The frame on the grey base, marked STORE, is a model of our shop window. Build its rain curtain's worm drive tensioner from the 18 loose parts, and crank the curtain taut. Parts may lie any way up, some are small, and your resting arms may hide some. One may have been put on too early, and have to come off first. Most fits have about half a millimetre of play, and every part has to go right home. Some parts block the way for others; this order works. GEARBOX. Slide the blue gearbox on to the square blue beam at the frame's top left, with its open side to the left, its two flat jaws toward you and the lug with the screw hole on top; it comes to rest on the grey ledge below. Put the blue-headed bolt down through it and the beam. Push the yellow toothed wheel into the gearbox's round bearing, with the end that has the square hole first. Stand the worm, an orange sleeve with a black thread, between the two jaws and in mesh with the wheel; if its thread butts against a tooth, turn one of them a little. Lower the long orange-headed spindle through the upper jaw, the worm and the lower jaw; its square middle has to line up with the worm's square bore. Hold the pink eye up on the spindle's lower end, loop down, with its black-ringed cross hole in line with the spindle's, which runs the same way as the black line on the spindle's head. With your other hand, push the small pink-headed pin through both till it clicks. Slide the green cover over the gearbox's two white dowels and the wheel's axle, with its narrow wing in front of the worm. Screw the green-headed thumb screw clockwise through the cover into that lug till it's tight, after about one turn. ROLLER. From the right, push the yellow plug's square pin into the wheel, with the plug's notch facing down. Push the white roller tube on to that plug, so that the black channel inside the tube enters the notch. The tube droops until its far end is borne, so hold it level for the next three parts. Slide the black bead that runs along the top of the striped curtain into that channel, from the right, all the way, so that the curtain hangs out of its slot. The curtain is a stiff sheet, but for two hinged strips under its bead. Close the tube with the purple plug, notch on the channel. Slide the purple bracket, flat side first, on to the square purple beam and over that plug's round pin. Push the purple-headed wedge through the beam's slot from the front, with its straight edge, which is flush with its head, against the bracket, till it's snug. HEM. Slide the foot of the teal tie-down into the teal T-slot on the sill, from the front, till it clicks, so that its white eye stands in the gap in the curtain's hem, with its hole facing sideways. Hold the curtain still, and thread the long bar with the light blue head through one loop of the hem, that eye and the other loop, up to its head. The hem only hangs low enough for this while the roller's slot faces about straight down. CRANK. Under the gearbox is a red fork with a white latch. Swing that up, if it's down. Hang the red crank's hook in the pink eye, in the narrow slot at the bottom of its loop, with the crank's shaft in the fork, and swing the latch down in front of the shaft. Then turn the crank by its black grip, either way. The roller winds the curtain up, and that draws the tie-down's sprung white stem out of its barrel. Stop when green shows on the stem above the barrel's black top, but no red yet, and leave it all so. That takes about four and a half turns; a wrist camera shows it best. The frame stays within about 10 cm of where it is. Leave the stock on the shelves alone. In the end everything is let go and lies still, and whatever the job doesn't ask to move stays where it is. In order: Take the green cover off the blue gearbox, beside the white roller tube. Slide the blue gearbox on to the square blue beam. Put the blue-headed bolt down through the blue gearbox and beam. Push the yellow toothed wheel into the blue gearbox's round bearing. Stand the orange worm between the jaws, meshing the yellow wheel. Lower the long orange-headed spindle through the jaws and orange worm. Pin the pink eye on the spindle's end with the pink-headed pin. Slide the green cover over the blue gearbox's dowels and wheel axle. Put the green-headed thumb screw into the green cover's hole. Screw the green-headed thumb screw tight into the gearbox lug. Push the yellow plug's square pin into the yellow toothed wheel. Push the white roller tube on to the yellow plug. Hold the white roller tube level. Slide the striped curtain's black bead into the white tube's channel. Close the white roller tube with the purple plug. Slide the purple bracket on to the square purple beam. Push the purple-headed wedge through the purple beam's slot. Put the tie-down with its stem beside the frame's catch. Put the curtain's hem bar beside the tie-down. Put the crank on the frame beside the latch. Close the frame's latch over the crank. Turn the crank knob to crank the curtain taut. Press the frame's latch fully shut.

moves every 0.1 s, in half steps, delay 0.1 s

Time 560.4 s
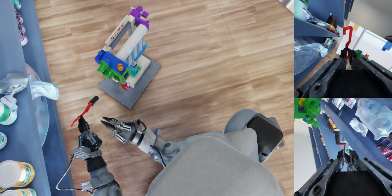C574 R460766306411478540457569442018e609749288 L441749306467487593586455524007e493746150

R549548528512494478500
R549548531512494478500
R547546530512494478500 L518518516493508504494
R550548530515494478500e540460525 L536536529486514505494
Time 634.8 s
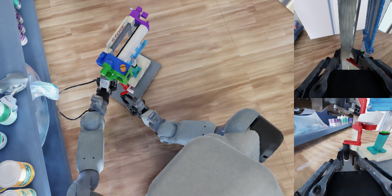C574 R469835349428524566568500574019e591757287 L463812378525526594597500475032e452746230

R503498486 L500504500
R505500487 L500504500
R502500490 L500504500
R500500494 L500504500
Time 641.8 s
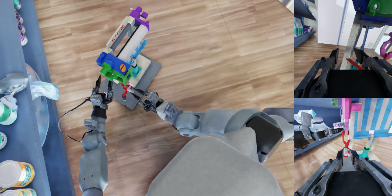C574 R483809346423530556559500581021e619741293 L454801363512495599595473487048e455753215

L490490490504496493500
L489488491504496493500
L488488493506496492500
L490490493506496492500
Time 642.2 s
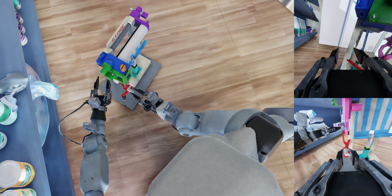C574 R483809346423530556559500581021e619741293 L453799360509491599594469488048e456754213

L492494494504496496500
L496496498
Le510504499
Le510504499
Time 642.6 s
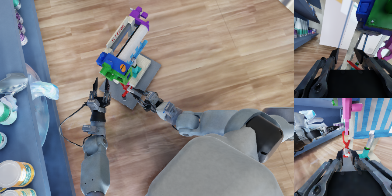C574 R483809346423530556559500581021e619741293 L452798359508489599594468489048e457754213

hold
hold
hold
hold
hold
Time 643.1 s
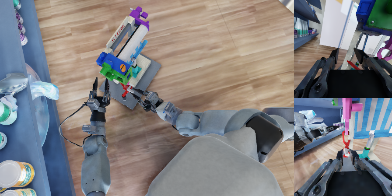C574 R483809346423530556559500581021e619741293 L452798360507489599594467489048e458754213

hold
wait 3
R500504503500500500485
R498508504500500500485
R500510503501500501490
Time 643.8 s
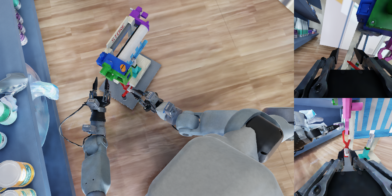C574 R482810347423530556559500581005e618742293 L451798360507489599594467489048e458754213

R501510501
R501514499
R500512500
R500510500
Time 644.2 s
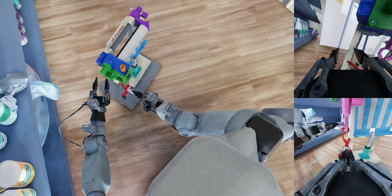C574 R482812346423529556559500581001e617743293 L451798360507489599594467489048e458754213

R500508500
R500504500
hold
hold
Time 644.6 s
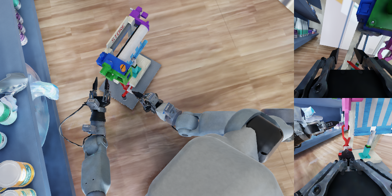C574 R482813347423529556559500581001e617743293 L451798360507489599594467489048e458754213

hold
R500502500
hold
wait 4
R506492497499500499539
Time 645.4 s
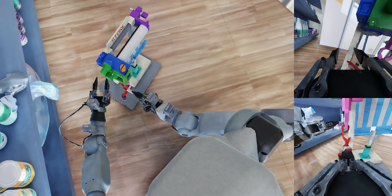C574 R482813347423529556559500581001e617743293 L451798360507489599594467489048e458754213

R513482493499500499539
R534468490501504501529
R554460488503508506510
R568456485504512507500
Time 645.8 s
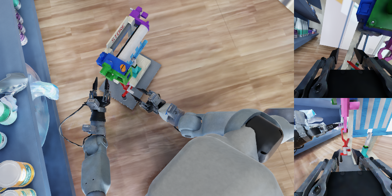C574 R488808345424528558561500579039e622739292 L451798360507489599594467489048e458754213

R574454488505514506500
R572454490505514506500
R570456492507514507500
R541474497504510504500
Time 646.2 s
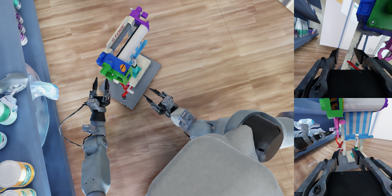C574 R502800343429521567568500573039e629733288 L451798360507489599594467489048e458754213

R516492499
R501494504
R500496503
R501496501
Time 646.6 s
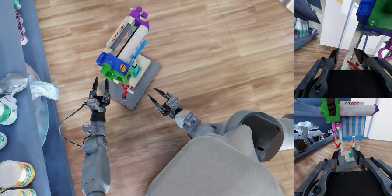C574 R504799342430521568569500572039e631731286 L451798360507489599594467489048e458754213

R501496501
hold
hold
hold
hold
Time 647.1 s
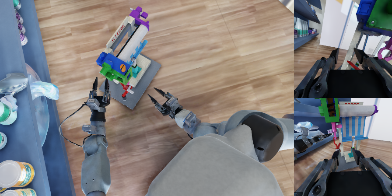C574 R504799342430521568570500572039e631731286 L451798360507489599594467489048e458754213

hold
hold
hold
hold
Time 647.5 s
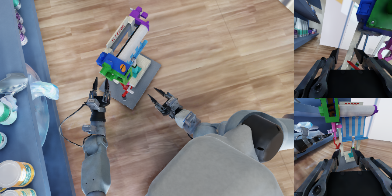C574 R504799342430521568570500572039e631731286 L451798360507489599594467489048e458754213

hold
hold
hold
hold
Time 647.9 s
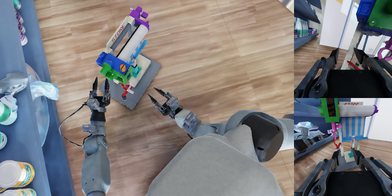C574 R504799342430521568570500572039e631731286 L451798360507489599594467489048e458754213

done
